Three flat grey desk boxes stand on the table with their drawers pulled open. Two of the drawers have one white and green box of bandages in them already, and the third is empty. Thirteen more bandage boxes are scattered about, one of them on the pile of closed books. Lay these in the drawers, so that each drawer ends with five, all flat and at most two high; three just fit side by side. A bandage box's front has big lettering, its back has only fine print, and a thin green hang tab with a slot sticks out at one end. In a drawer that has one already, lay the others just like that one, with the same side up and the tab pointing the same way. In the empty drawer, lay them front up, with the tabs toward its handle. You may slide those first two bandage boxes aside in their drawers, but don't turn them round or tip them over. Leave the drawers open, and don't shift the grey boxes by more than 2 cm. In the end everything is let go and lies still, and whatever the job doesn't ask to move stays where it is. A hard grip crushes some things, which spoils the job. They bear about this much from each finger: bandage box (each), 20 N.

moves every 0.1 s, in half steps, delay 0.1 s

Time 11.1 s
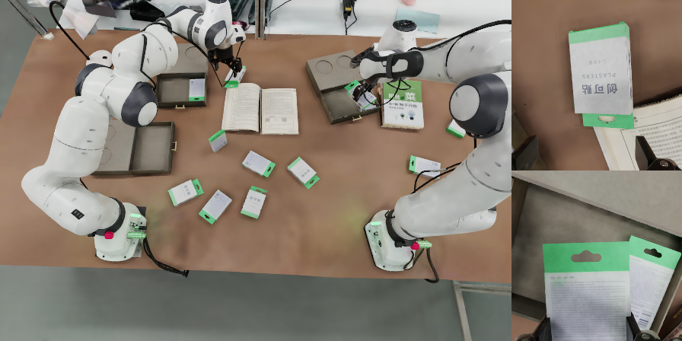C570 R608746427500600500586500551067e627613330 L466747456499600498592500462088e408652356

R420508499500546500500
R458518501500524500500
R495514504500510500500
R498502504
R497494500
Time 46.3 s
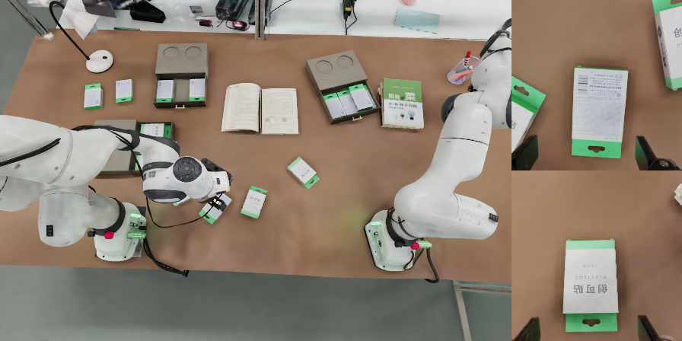C570 R737750416477591465417500556088e668668360 L461746305500600501583500444088e372601292

R503498500
hold
R497502502
hold
hold
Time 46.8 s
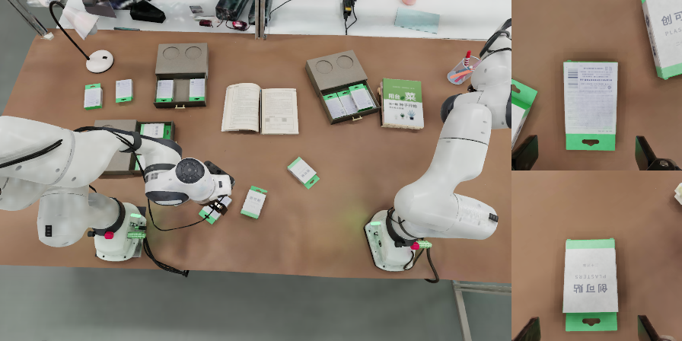C570 R737750416477591466417500556088e668668360 L460746305500600500582500443088e373601292

hold
hold
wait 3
R495506489 L504510505
R489512478 L507522512
R475540459 L513560521
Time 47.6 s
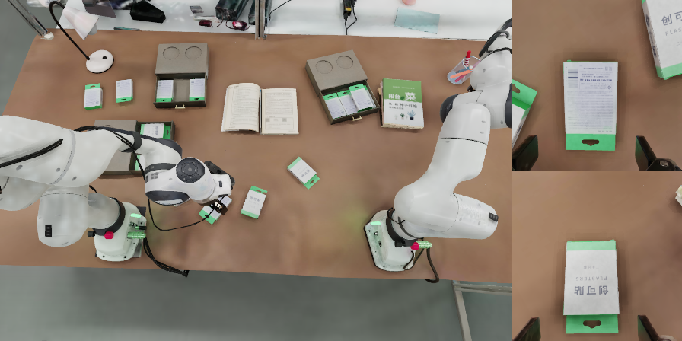C570 R737751414476591466417500556088e665667361 L461747306500600500582500443088e377602293

R465562446502502499500 L515588524
R471568454 L510586517
R483556473e457512516 L508564507
R492534489e478520511 L503536500
R495528489 L502530499
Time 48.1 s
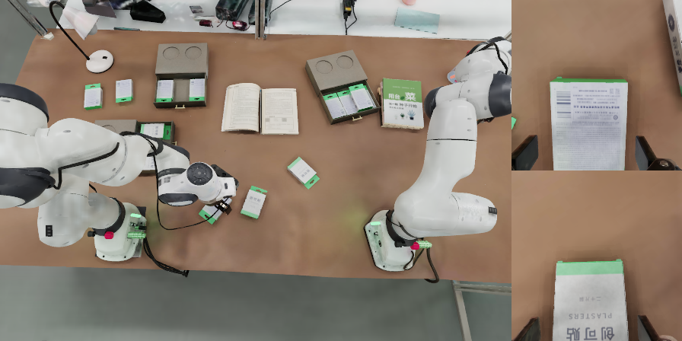C570 R731765405476591466418500557088e653664364 L462764309500600500582500443088e395606297

R494518495 L503520500
R496508498 L503512500
R496506498500500500483 L501506502500502500479
R497504500500500500484 L501504502500502500479
R497504500500500500486 L501504502500500500482
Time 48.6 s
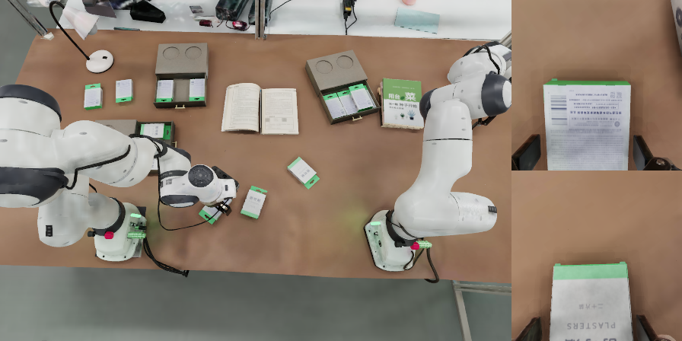C570 R730767404477591466418500557076e651666365 L462767309500600500582500442075e398607298

Re492510503 L502502499502500499491
R500492500e491506504 L502492499
R499482498 L500482500
R498444501502498499500 L496442505500496500500
R499414498504496499500 L493408510498492501500
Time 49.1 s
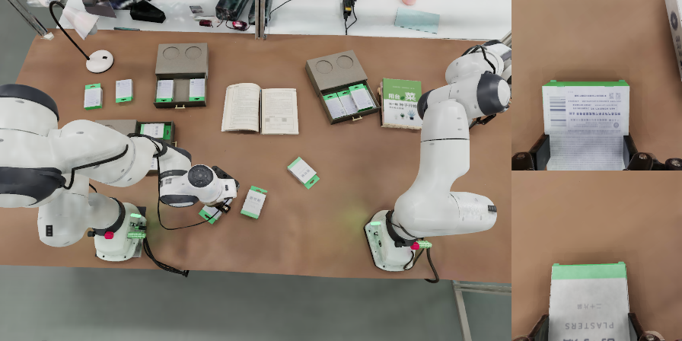C570 R731763405477591466417500556072e647663365 L463763309500600500582500443066e393606297

R494416499517482493500 L478400548498466501500
R492442499527470486500 L465414580500442500500
R486484495536460478500 L453458619500430500500
R483502497545454480500 L450482625500426500500
R492506496551452485500 L448502632501448502500
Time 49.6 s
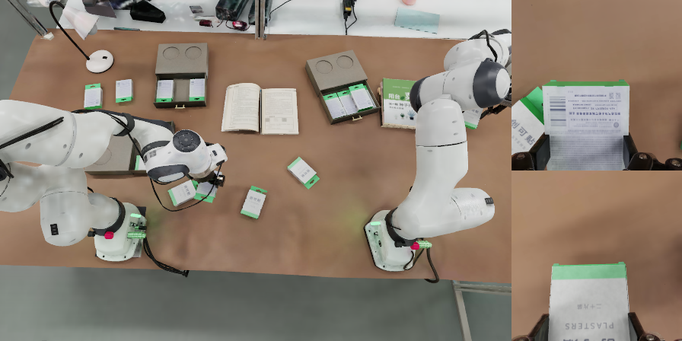C570 R729750407497599488404500529072e634647360 L454745332501600499600499493066e374602296

R494502495551450492500 L454500633501472502500
R491498501552450497500 L455500632500488500500
R491502504553452501500 L452500634
R490504503552452507500 L451502633
R492502506551450509500 L454500630
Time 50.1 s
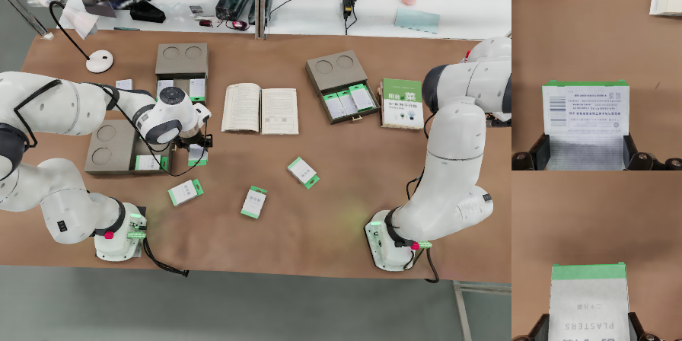C570 R727749407493594534402499482072e635630349 L441745367501600500600499506066e377603304

R492500506551450515500 L455500632
R488502507549450519500 L455500632
R489502508546450526500 L454500633
R491502509544450530500 L455500632
R491502509538450532500 L455500632
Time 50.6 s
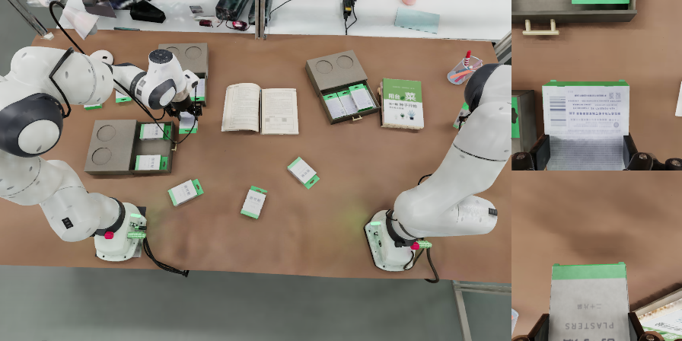C570 R724748408455567559420500439072e658633345 L428746402500600500600500506066e386608318

R493502508534452532500 L454500633
R495498506522466523500 L455500632
R498498504512478516500 L456500633
R495496504505490506500 L462500624
R496496505 L463500616
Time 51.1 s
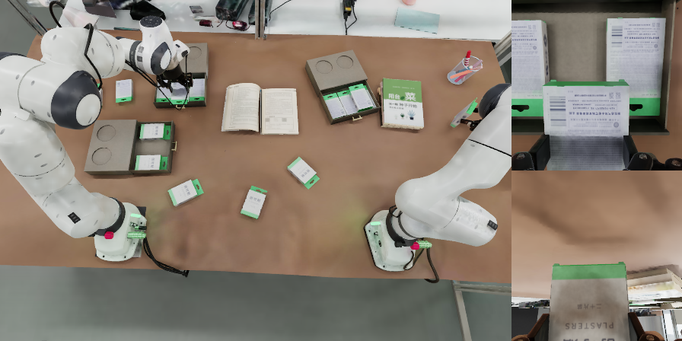C570 R723748409429545554440500420072e678648346 L415746437500600500600500506066e392618335

L478506575
L489514543
L501512509
L502502503
L501496502
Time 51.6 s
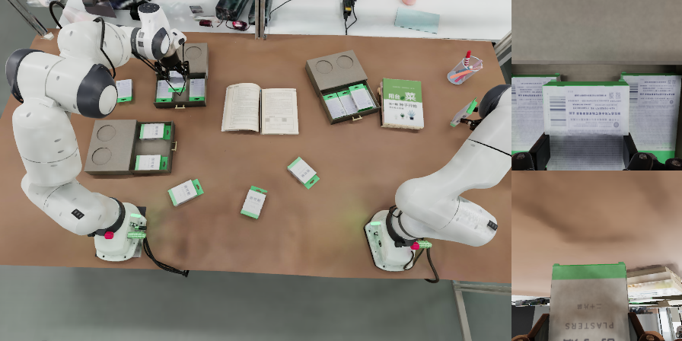C570 R722749409429545554440500420072e678649346 L411748447500600500600500505066e393625344

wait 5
R499506498 L500504500
R499512498 L500510500
R499528498 L497526500501502502500
R500542500499500498500 L498542501
R501538502 L500542503
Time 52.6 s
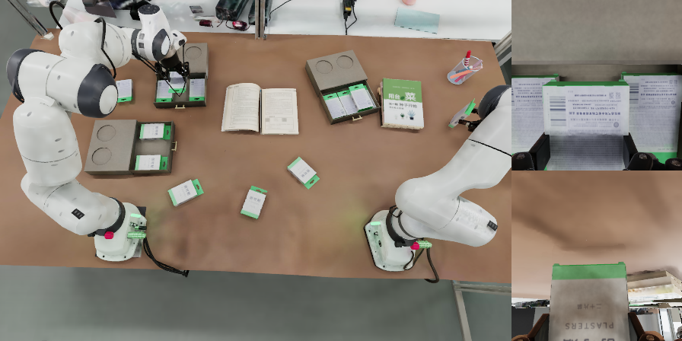C570 R722753408429545554439499421072e679650346 L411752447500600500600500504066e393626345

R501524502 L500532503
R503506500500500500516 L500522503
R503504500500500500516 L500526503
R500502500500500500515 L501530502
R500502500500500500505 L500528503
